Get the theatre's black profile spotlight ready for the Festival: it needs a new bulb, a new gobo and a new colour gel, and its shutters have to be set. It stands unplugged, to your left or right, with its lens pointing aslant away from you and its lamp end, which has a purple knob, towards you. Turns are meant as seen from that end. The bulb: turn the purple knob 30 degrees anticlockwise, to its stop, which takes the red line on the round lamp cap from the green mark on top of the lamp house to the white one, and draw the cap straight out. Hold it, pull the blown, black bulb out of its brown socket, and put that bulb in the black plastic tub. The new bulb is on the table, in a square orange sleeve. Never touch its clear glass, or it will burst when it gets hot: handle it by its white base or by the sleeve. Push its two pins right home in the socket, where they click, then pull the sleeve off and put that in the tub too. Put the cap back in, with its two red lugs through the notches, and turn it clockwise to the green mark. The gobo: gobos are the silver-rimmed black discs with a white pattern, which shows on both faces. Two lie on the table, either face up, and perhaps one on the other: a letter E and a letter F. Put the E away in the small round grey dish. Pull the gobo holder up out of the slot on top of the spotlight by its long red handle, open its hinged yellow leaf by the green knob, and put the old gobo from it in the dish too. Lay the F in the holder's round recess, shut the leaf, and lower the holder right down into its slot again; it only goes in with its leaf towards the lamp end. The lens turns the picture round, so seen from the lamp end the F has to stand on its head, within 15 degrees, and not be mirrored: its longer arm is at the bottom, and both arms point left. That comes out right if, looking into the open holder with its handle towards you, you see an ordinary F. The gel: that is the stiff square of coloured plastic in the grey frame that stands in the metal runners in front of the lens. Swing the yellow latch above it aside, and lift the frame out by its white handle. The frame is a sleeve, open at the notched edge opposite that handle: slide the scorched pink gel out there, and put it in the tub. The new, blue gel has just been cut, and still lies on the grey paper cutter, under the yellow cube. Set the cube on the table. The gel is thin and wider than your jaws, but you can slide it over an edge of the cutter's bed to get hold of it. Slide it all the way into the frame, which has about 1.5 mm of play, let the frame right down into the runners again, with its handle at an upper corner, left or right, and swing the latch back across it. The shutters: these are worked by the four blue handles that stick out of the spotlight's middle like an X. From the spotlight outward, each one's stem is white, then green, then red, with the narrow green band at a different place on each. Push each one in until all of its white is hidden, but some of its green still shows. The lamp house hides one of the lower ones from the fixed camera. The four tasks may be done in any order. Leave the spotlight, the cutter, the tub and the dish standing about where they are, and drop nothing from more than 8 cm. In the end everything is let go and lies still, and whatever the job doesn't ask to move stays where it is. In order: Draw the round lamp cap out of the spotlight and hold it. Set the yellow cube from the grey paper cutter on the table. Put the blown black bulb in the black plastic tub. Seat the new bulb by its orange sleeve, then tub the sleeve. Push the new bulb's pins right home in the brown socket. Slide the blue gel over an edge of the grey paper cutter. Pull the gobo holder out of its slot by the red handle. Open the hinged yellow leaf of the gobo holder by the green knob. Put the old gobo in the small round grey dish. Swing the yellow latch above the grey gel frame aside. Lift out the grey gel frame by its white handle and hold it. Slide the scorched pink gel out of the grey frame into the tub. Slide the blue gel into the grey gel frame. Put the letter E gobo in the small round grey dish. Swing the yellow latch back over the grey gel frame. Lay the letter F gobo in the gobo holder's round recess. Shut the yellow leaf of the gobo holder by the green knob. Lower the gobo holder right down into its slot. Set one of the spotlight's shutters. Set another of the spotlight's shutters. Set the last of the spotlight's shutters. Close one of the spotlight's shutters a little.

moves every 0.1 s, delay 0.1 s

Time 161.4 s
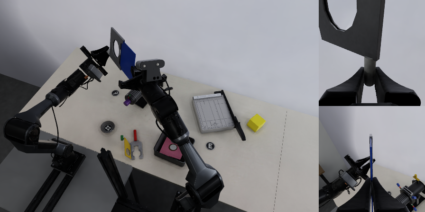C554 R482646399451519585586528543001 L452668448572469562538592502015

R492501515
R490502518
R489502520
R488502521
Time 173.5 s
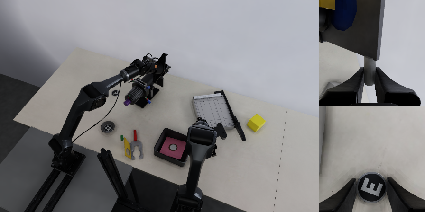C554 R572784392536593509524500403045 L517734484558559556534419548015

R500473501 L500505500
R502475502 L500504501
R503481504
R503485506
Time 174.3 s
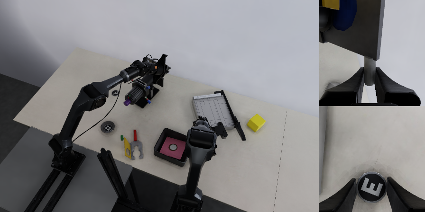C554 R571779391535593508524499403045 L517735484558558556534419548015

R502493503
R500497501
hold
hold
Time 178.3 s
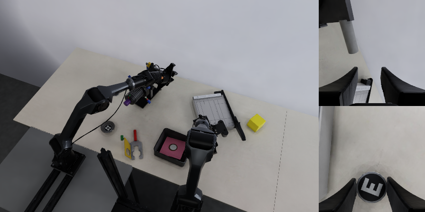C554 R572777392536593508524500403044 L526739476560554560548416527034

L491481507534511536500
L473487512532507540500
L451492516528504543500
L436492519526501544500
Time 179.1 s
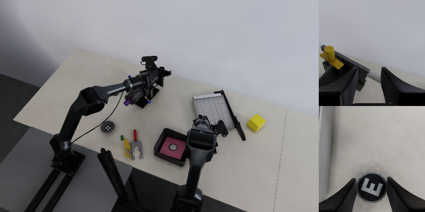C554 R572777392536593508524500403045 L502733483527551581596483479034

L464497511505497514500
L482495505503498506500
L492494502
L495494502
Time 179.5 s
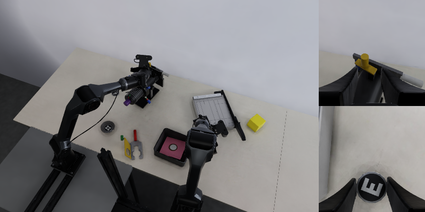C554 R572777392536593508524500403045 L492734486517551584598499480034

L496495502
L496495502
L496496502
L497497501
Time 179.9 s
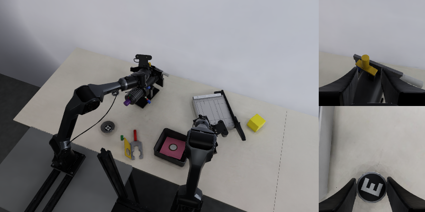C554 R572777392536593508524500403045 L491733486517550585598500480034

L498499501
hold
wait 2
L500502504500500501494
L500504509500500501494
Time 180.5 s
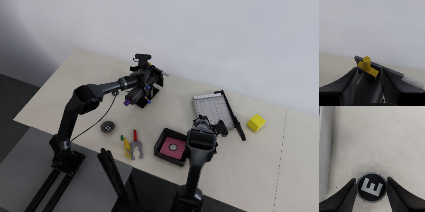C554 R572777392536593508524500403045 L491733486517550585598500480033

L501508516
L503512521
L508514520499500500500
L511514516
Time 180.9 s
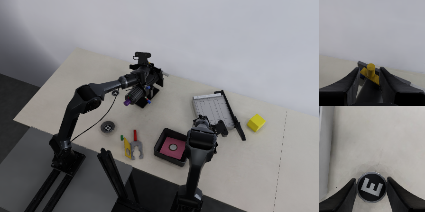C554 R572777392536593508524500403045 L490733492515549586598501482029

L515510511
L516507508
L515505506
L514505505
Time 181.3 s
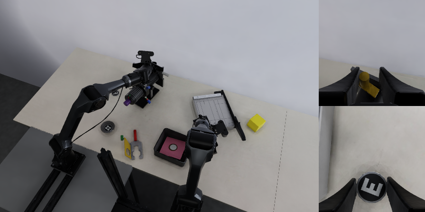C554 R572777392536593508524500403045 L493735496516549586598501482029

L516505504
L519505502
L518505500
L518505497
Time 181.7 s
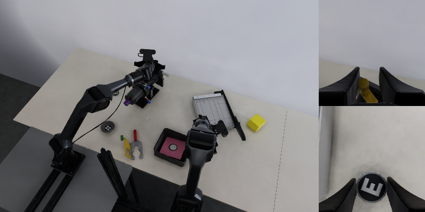C554 R572777392536593508524500403045 L495735499513549586599502484029

L516505495
L515505494499503499500
L514505493499503498500
L514505493499503498500
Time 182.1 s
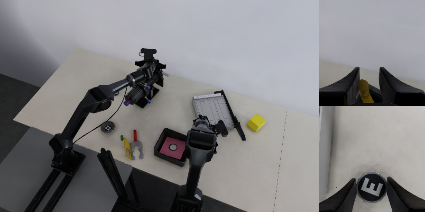C554 R572777392536593508524500403045 L496735500512549586599502485029

L514505493499503498500
L514505493499503499500
L514505494499503499500
L512505494
L508504495
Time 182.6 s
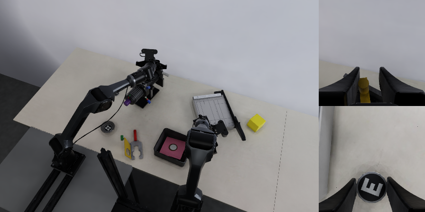C554 R572777392536593508524500403045 L498736499514549586599501484029

L503502499
L498501502
L497501502
L497500503
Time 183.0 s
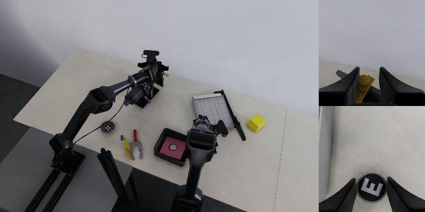C554 R572777392536593508524500403045 L500737497516550585598500482029

L497500503
L497500502
L497499502
L497498502
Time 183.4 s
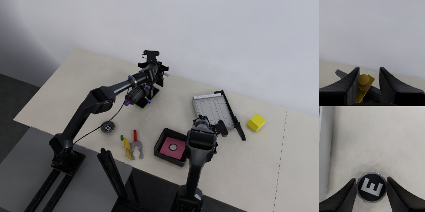C554 R572777392536593508524500403045 L500737497516550585598501482029

L497498502
L498498501
hold
R493489507501494500490 L499499500501500500516
R486479513503489499490 L499499500501500500516
R468464523504477499490 L497499502500499500509
R453454530504468498490 L494497503
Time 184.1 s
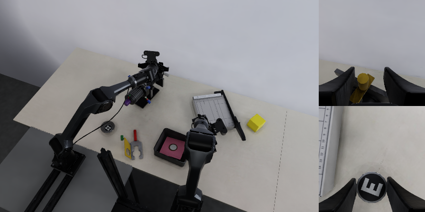C554 R569773394536593513530502405045 L500738497516550585598501481044

R438454532503461499490 L492493504501498500500
R430458531502459499490 L490491504
R424467527500458499490 L491483501
R421473524499458498490 L492477497
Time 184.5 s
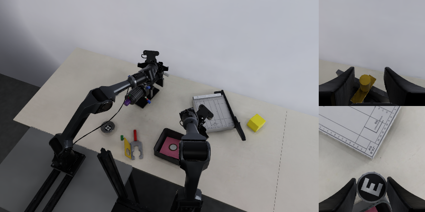C554 R549759405527591530566505425045 L499737498516550585598500482044

R418480521497458498490 L488472492499499502500
R416485519497458498490 L485470488498499504500
R415492516496459498490 L467477489493504513500
R414499514495460497490 L450488492488509521500
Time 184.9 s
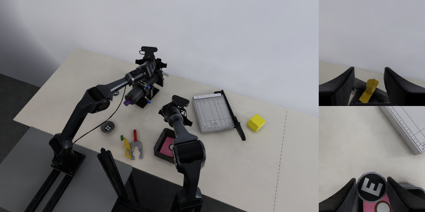C554 R522752412512592538593503464045 L496729496515551585598503481044

R413505511495462497490 L436503495484515526500
R413509510496463497490 L428512498482518528500
R413513508497465498490 L430520496481522526500
R413515507497466498490 L435524493480525524500
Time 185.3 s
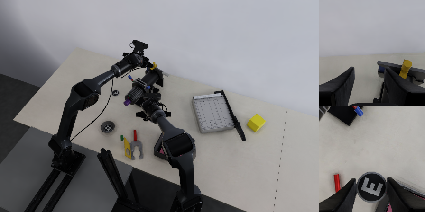C554 R494753416498593536600500506045 L477728494512568573590523463044

R413517505498467499490 L441529489480528519500
R414519504499468499490 L445533486480530516500
R415521502500469500490 L449539483481531511500
R415523502501471501490 L453543482482532507500
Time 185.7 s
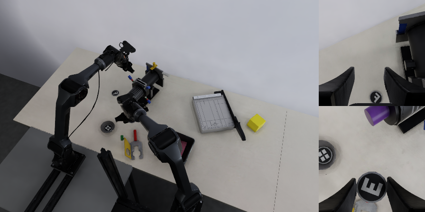C554 R465758418486594531591500541045 L457737492515584552568529433044

R420526500502473501490 L457548480484533502500
R424529500503476502490 L460551478485533498500
R447532499502483502490 L465557476486532492500
R467534499501489501490 L468562475487530488500
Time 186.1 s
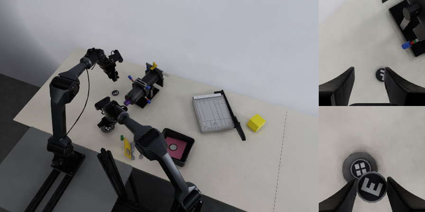C554 R440767418476593527575500566045 L441752487527592529539517410044

R485527501501495501490 L477559476489524487500
R493517505502498501490 L485551478491519488500
R495507505 L495530485494511492500
R496503504 L500513491497505495500
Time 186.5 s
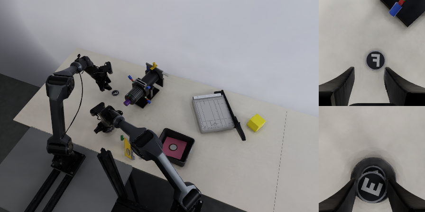C554 R435775417475593525571500570045 L432770482543590511517504401044

R497502503 L503504493498502497500
R498502503 L503502494497501497500
R497502503 L503502494497501498500
R497502503 L503501495497500498500
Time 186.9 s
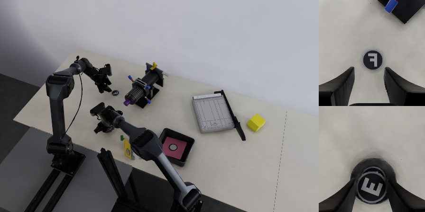C554 R434776417474593525571500570045 L432771481545589509514503401044

R498501502 L501502496
R498500502 L501502497
R499499502 L500502498
L499502498
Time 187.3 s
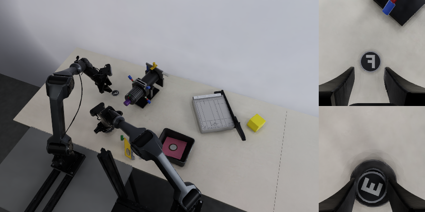C554 R434776418474593526571500571045 L433771480547588508514502401044

hold
hold
hold
hold
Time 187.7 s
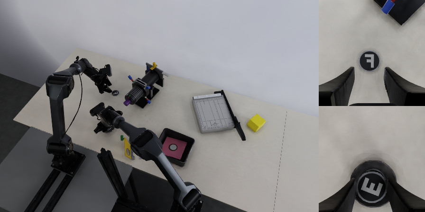C554 R434776418474593526571500571045 L433772479547588507514501401044

hold
R500500500500500500514 L504506501500500500516
R500500500500500500509 L508513502500500500516
R500500500500500500507 L514522503501500500509
L517528505
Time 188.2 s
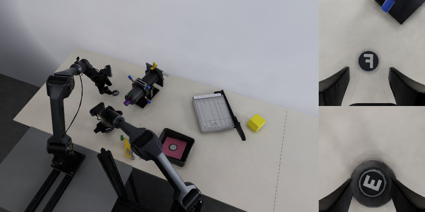C554 R434776418474593526571500571054 L433774479547588506514499401059

R500493500 L517526505
R500485499 L515521504
R501479499 L510514503
R503476497 L508509503
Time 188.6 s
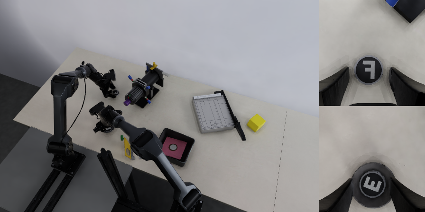C554 R433775418473592527571500571054 L437783480547588507515500401060

R503481497 L506505503
R502487498 L505503503
R502493498 L504503502
R503496498 L504503502
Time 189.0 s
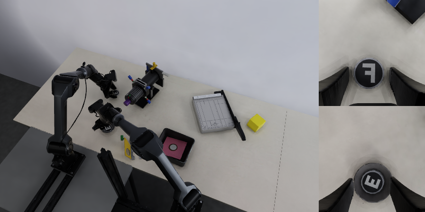C554 R433770419473592527571500571054 L438784480547588507515500401060

R503498497 L504503502
R503498497 L504503501
R502497498 L503503501
R502498498 L502503501
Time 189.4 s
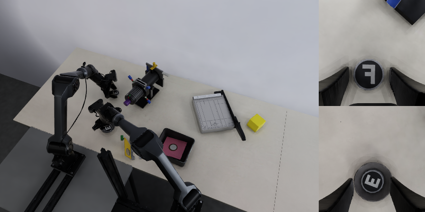C554 R433769418473593527571500571054 L439784480547588507514500401060

L501502501
L500503500
L499502500
L499502500
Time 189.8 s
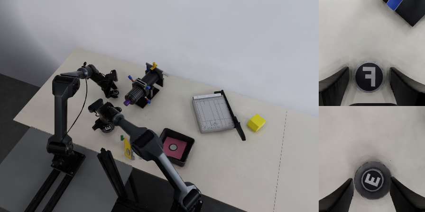C554 R434768418473593527571500571054 L439783480547588507514501401060

L499502500
L499502500
L499502500
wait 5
L499503500
L499505500
L499505500
L499504500
L499504500
L499504500
L499504500
L499504500
L499504500
L499504500
L499504500
L499504500
L499504500
L499504500
L499504500
R511490498501502500508 L499504500500499500460
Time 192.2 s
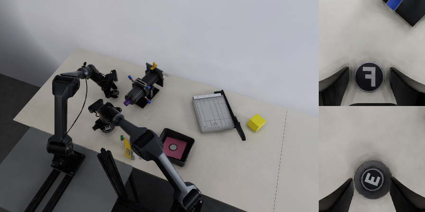C554 R434769418474593526571500571053 L439783480547588508514501401060

R523480496501503500508 L499504500500499500460
R540460491506506501505 L498503501500499501460
R553444490511508502500 L497502501500499501460
R559435487518509505500 L497502501500499501460
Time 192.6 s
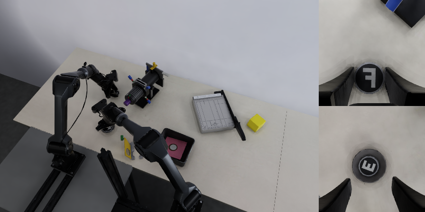C554 R442762414475593528572498569061 L440784480548588507514500401044

R559432485523508508500 L497503501500499501460
R555431480528505514500 L497493500
R552431477532502518500 L498482498500498500490
R547429473535497525500 L503463486497493497490
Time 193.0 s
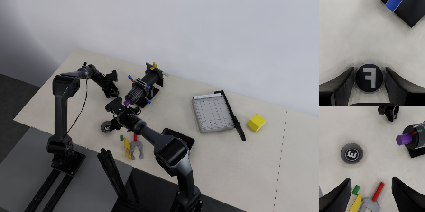C554 R462739406470580552578489562061 L440784480548588507514500401044

R543427470536493529500 L508444473494488494490
R538427465537489533500 L516427459492483489490
R534426460537486534500 L523419450490480486490
R528429457533482531500 L527419443489478482490
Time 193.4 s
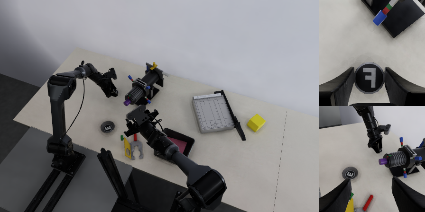C554 R477717396447541574578489562061 L442771472549586509527494404044

R523433454529478526500 L528421441488478481490
R514448458521478516500 L528423439489479480490
R507462462514480509500 L528424438489480479490
R502480477506487504500 L528426437489482477490
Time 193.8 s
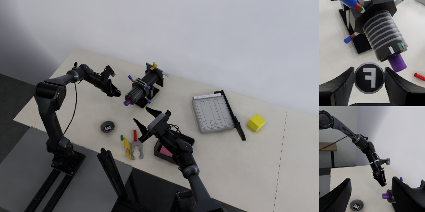C554 R486695384427499568567487573061 L450750454561578513547478414044

R500492489502493502500 L528427436489484476490
R500498497 L528428434488487475490
R501498501 L529429433488489474490
R501499502 L529430431486492473490
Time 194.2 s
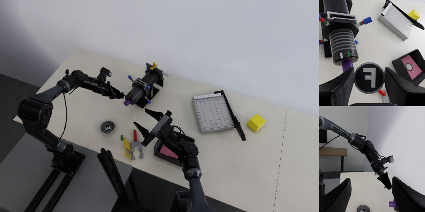C554 R486692379421495561561486578061 L458730435574565518554458427044

L528432430484495472490
L527433429481499473490
L527434427478502473490
L526436425474507475490
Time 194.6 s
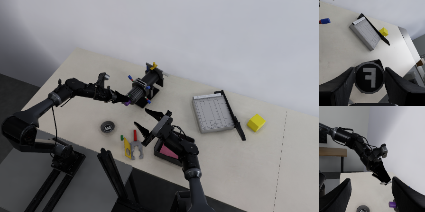C554 R486692379421495561561486578061 L468711414588546513544433441044

L525437423471510477490
L520447434473511482490
L515453444477511485490
L507465465487507489490
